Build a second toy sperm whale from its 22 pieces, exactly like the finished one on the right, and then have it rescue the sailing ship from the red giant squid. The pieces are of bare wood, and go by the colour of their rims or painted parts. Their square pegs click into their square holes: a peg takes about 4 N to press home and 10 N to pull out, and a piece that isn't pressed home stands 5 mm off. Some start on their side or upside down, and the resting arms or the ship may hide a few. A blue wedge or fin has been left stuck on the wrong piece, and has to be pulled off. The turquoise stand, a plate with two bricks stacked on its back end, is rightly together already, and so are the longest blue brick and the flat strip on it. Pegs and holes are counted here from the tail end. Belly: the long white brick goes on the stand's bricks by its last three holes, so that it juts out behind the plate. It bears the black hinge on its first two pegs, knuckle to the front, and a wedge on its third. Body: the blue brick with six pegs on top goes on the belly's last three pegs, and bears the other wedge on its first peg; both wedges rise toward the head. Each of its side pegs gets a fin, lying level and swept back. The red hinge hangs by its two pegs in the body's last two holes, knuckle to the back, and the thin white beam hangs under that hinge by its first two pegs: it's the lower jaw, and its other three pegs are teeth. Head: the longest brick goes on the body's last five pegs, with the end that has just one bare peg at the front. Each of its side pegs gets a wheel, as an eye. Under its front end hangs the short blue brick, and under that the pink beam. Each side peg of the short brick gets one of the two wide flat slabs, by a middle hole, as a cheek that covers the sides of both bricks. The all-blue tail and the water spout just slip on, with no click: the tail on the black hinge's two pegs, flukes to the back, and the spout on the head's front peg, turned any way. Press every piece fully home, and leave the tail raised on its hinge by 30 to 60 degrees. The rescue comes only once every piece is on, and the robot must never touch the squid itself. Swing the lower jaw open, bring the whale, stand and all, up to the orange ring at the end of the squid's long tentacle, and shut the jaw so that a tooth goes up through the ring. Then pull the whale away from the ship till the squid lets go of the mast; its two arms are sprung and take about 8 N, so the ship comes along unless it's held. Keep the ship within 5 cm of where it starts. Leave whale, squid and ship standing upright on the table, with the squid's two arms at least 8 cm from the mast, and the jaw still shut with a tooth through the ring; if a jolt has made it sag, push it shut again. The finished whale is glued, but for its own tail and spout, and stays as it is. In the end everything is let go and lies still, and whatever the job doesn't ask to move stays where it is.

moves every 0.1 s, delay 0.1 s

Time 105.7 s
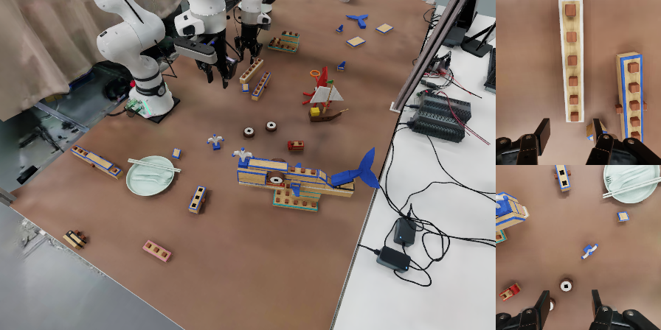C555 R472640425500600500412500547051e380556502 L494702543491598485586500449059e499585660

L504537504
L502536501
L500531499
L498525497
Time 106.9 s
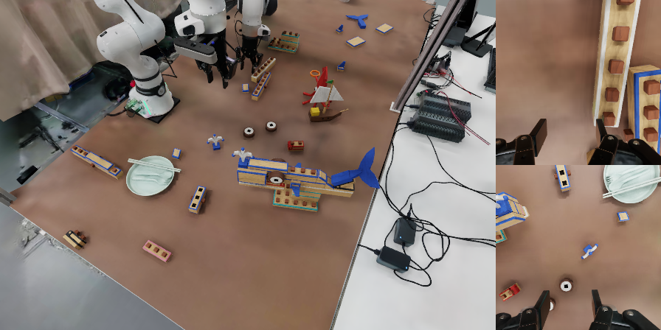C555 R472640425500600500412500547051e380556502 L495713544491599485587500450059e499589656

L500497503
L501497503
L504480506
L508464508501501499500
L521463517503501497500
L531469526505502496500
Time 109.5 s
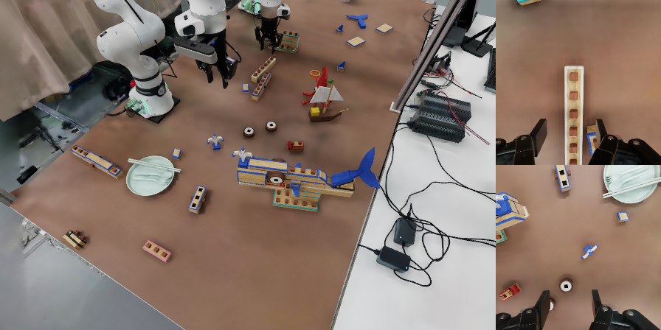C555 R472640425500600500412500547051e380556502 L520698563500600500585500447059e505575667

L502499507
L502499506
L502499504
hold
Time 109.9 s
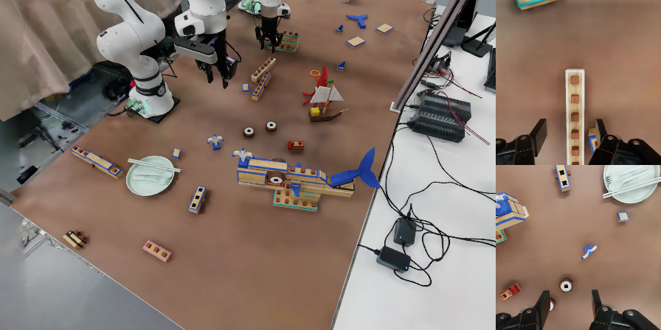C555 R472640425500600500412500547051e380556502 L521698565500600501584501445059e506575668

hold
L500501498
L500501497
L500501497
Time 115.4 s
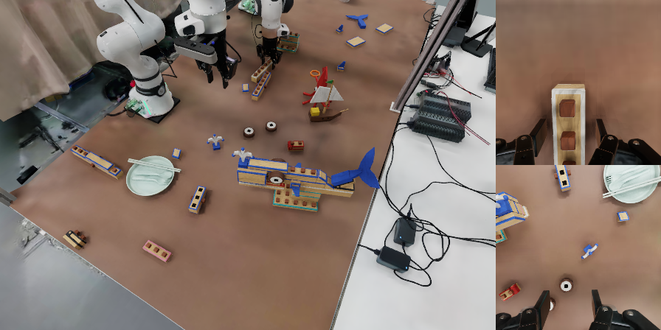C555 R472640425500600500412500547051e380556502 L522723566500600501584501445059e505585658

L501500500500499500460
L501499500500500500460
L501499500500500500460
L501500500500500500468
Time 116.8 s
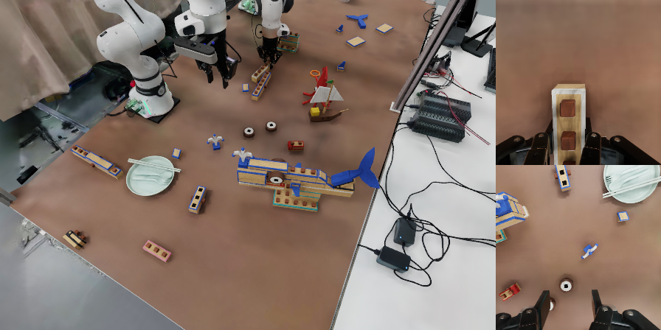C555 R472640425500600500412500547051e380556502 L523722566500600501583501445032e505584659

L503449505499513500490
L504448510499519499490
L505459516499524499490
L505471521500526498490
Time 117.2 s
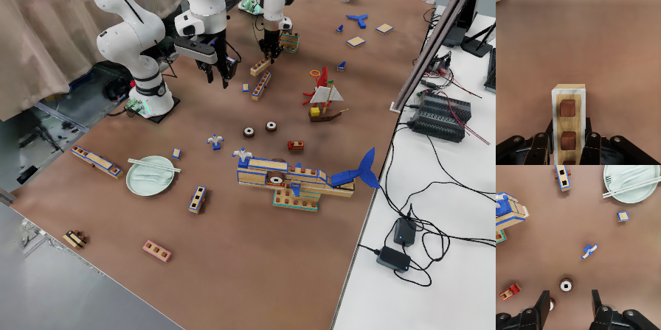C555 R472640425500600500412500547051e380556502 L524710564499600500575501433032e507580662

L506480524501527498490
L507483524501528498490
L506483523500528499490
L505482522500528499490
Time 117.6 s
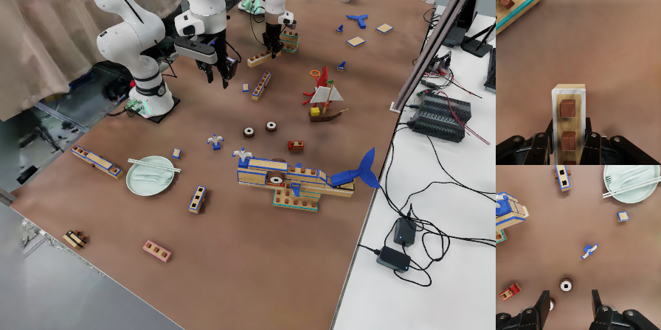C555 R472640425500600500412500547051e380556502 L526706568499600501551501414032e509576667

L505480522500528499490
L504480522500528499490
L504479522500528499490
L504480522499529499490
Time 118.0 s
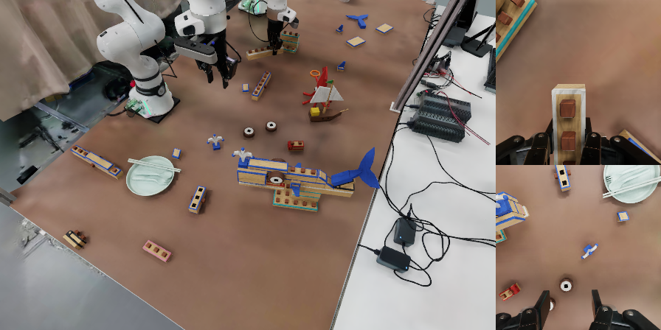C555 R472640425500600500412500547051e380556502 L529703571499600501525501403032e511573670

L504480522499529499490
L504480522499529499490
L504482522500528499490
L504483521500528499490
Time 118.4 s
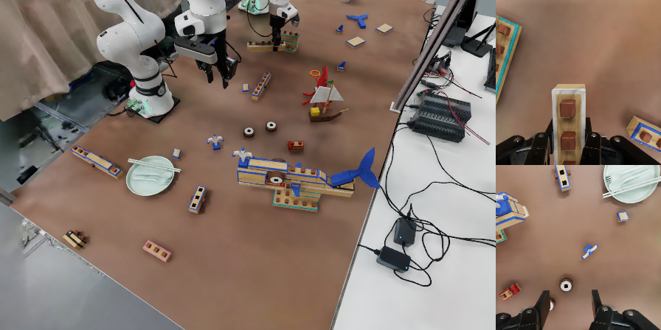C555 R472640425500600500412500547051e380556502 L530700574499600501501501400032e513570673

L504485521500528499490
L504487521499528499490
L504489521499528499490
L504490521499529498490
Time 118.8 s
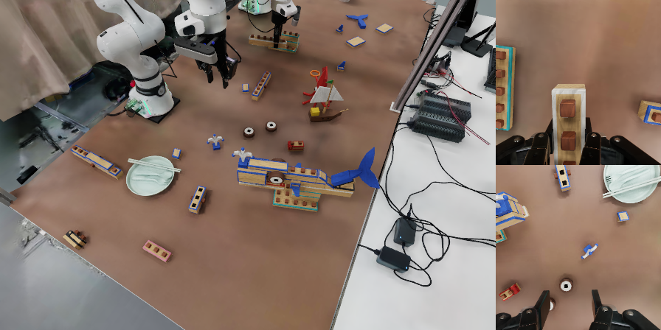C555 R472640425500600500412500547051e380556502 L532698577498600501473501404032e515568676

L504491521499529498490
L504491520499529498490
L504492519498528498490
L504492519498528498490
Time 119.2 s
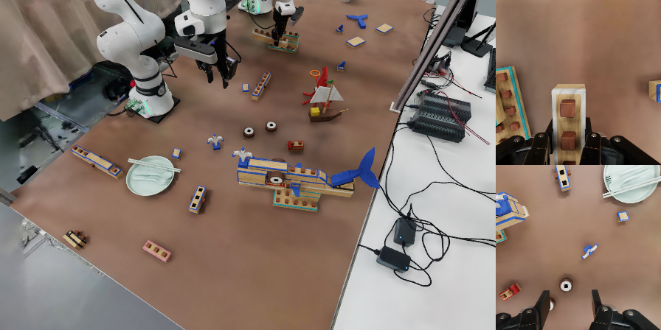C555 R472640425500600500412500547051e380556502 L534697580498600502445501417032e517567678

L504492519498528498490
L504493518497529498490
L503493515497521498490
L503493514497520498490
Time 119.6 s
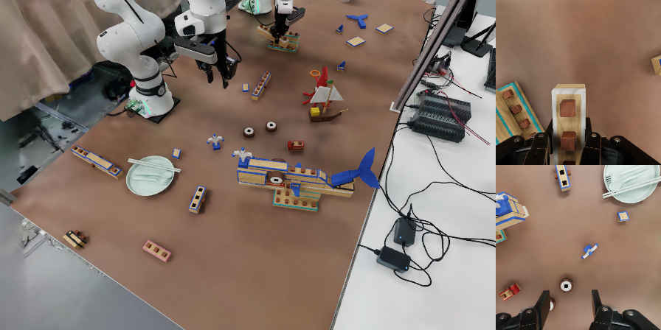C555 R472640425500600500412500547051e380556502 L536697584497600503426500433032e518566680

L503493514497520498490
L502493512497518497490
L502493513497520497490
L503493514497521497490
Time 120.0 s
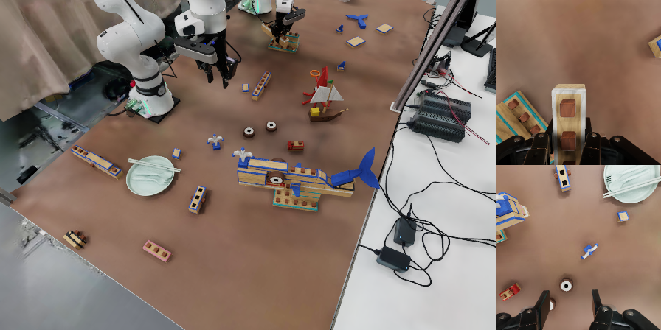C555 R472640425500600500412500547051e380556502 L537697585498600503415499447032e518565681

L502493513497519498490
L501493511497513498490
L500493509497507498490
L499493507497504497490
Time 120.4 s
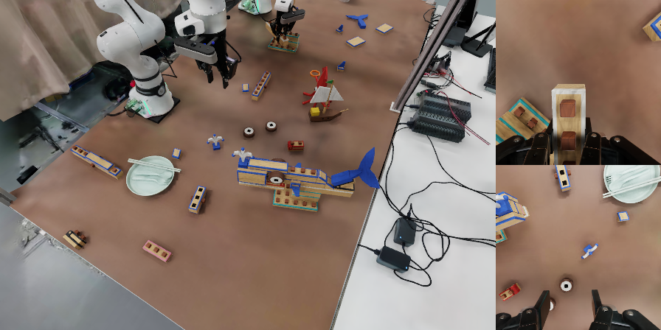C555 R472640425500600500412500547051e380556502 L538697587498600502410499457032e519564683

L498493507497503497490
L497494507498502498490
L498495506
L500497504
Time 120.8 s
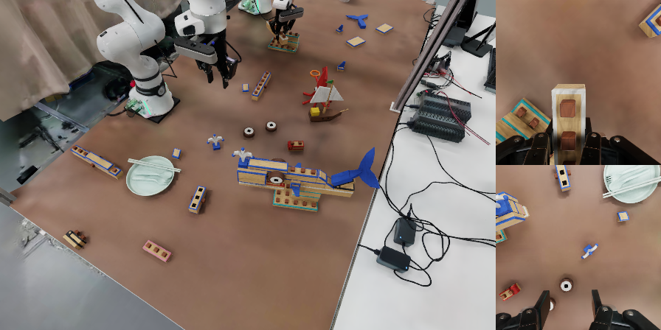C555 R472640425500600500412500547051e380556502 L537695588499600500408500460032e519563685

hold
L501501499
L501502497
L500502497
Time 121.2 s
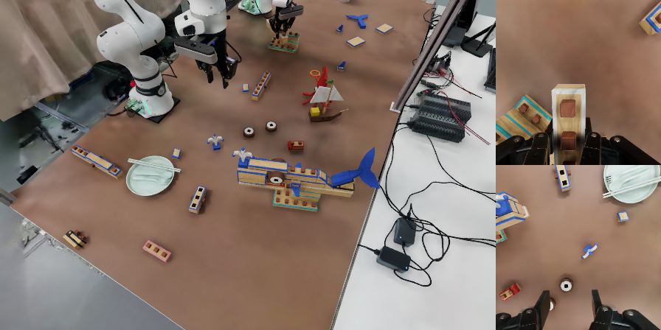C555 R473640425500600500412500547051e380556502 L537695589500600500409500459032e519562687

L500502497
L500502497
L500502497
L501502497
L501502497
L501502497
L501502497
L501502497
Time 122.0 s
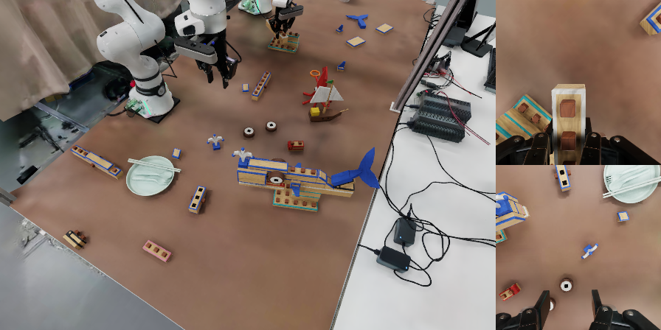C555 R473640425500600500412500547051e380556502 L537695589500600500409500459032e519563686

L501501497
L500500498
hold
hold
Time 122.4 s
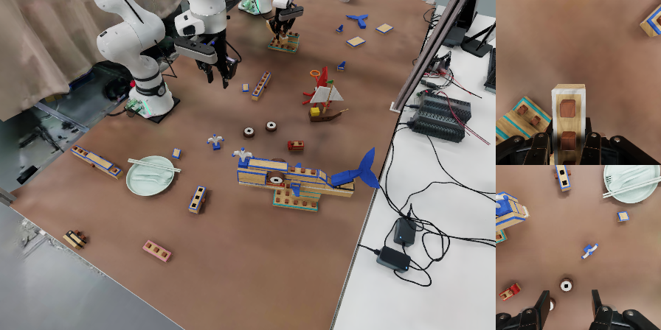C555 R473640425500600500412500547051e380556502 L538696588500600500409500459032e519563686

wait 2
L502499504500508500490
L504499507500516500490
L505499510500524500490
L507499513500527500490
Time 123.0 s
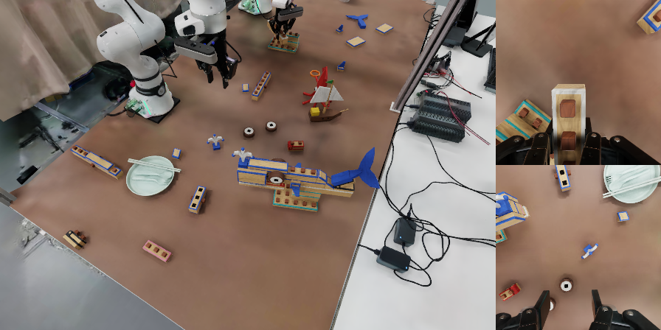C555 R473640425500600500412500547051e380556502 L538695588500600500405500469032e519563686

L507499515500528501490
L507498517500528501490
L506497518500529501490
L505495519499529501490
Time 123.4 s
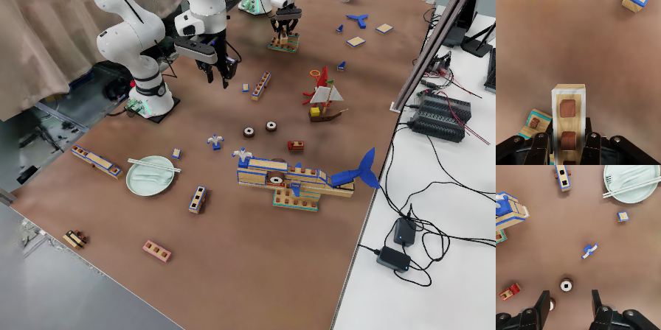C555 R473640425500600500412500547051e380556502 L541696590500600502400500496032e520563686

L504493519499529501490
L504491520498529501490
L504489520498529501490
L504489520498529501490
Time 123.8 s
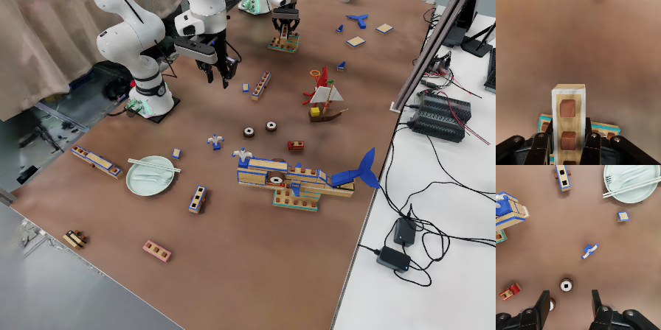C555 R473640425500600500412500547051e380556502 L543696593500600502403500524032e521562687

L504489521498529501490
L504489521499529500490
L504489521499529500490
L503489520499529500490
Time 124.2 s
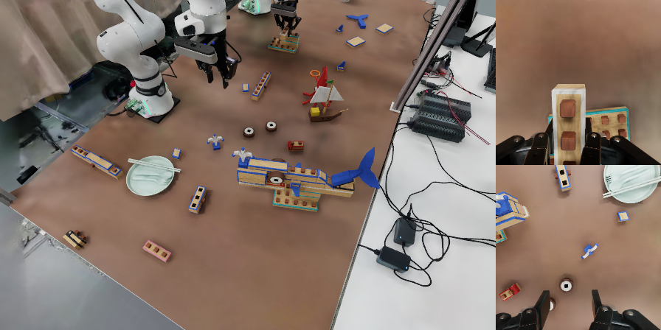C555 R473640425500600500412500547051e380556502 L545694596500600502415500552032e521561691

L503489521499529501490
L503489521499529501490
L504489522499529501490
L504489522499529501490
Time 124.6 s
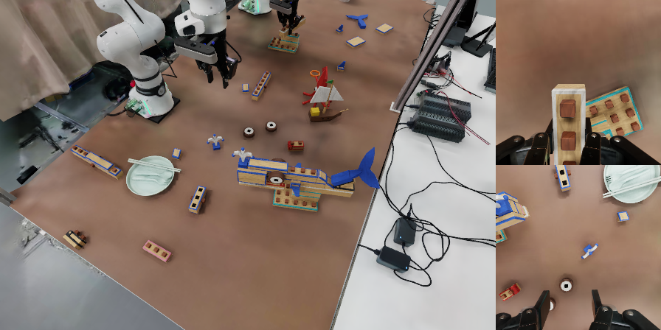C555 R473640425500600500412500547051e380556502 L547693598500600501433499574032e521560694

L503489522499529501490
L503489522499529501490
L503489522499529501490
L504489522500529501490
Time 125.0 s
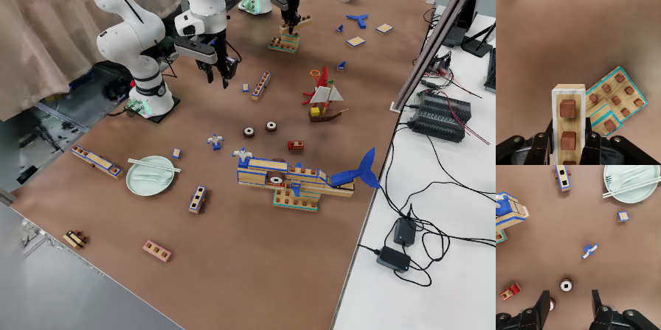C555 R473640425500600500412500547051e380556502 L549691601500600501453500588032e521559696

L504489523500529501490
L504489523500529501490
L504489524500529501490
L505489524500529501490
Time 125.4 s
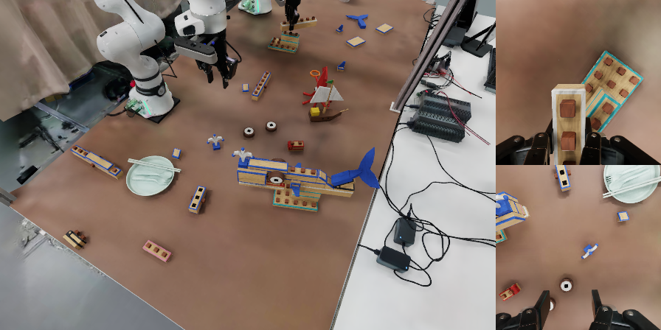C555 R473640425500600500412500547051e380556502 L550690603500600500479500598032e521558699

L505489524500529501490
L505489524500529500490
L504489524500529500490
L503489524500529501490
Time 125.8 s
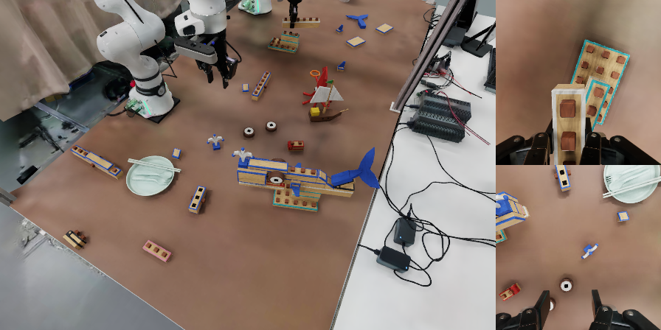C555 R473640425500600500412500547051e380556502 L553688607501600500511500599032e521557702

L501496522500523501490
L500503519500516501490
L499507517500511501490
L498509514500508501490
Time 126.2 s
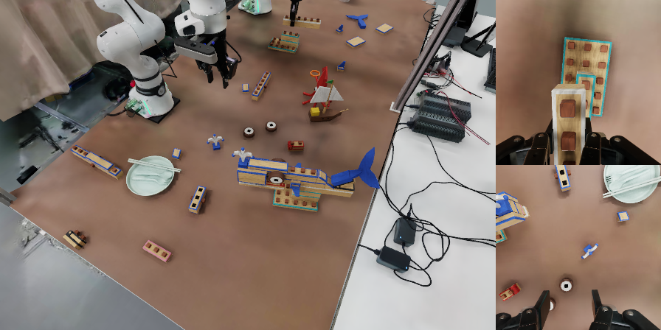C555 R473640425500600500412500547051e380556502 L553689610500600502526499597032e521557703

L499509511499507501490
L500510508498506501490
L500511507498506501490
L500511507499505501490
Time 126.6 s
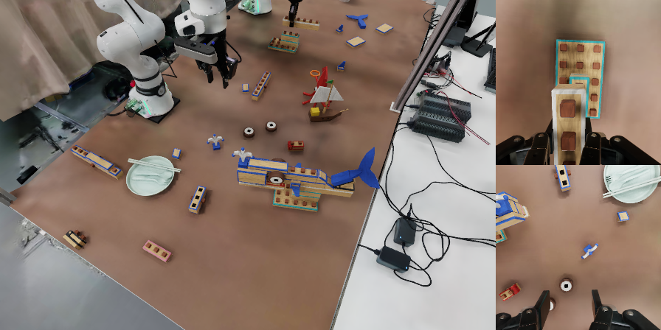C555 R473640425500600500412500547051e380556502 L554691611500600501530499595032e521557703

L499509506499504501490
L499507505499503501490
L499505504499503501490
L499503504
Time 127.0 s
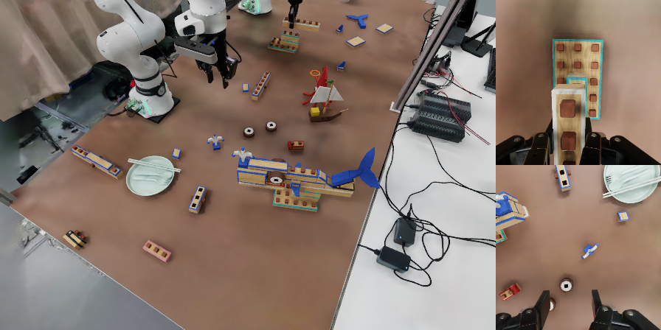C555 R473640425500600500412500547051e380556502 L554692611500600502531498595032e522557702

L499503504
L499503504
L499502504
L498501503
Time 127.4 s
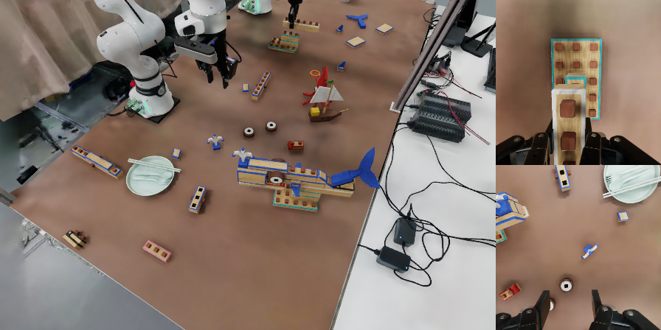C555 R473640425500600500412500547051e380556502 L554693612500600501533499594032e522557702

L497500502
L497499500
L496498500
L497498500
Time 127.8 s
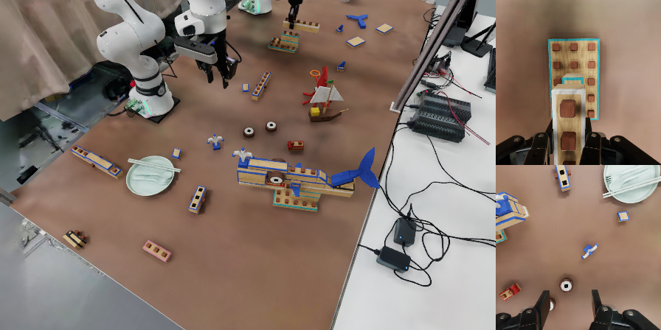C555 R473640425500600500412500547051e380556502 L554693612500600501533499594032e522557702

L497498500
L498498500
L499498500
L500498501
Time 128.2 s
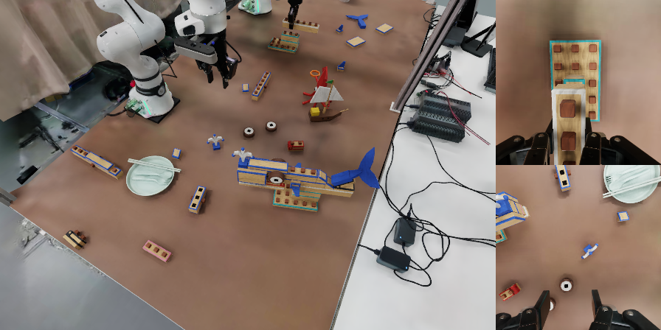C555 R473640425500600500412500547051e380556502 L554693612499600501533500594032e522557703

L500498501
L500498501
hold
hold
hold
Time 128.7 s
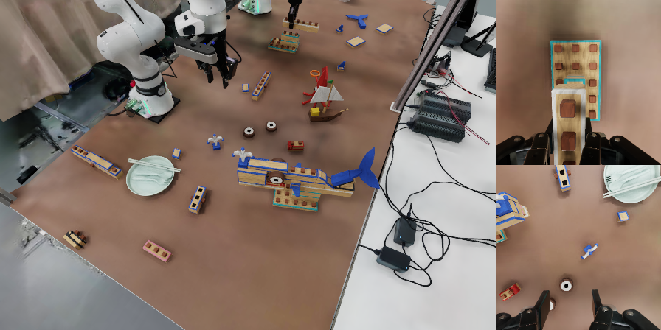C555 R473640425500600500412500547051e380556502 L553693612499600500533500594032e522557703

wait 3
L500505501
L501509501499499499490
L501512501
L502513500
L502514499
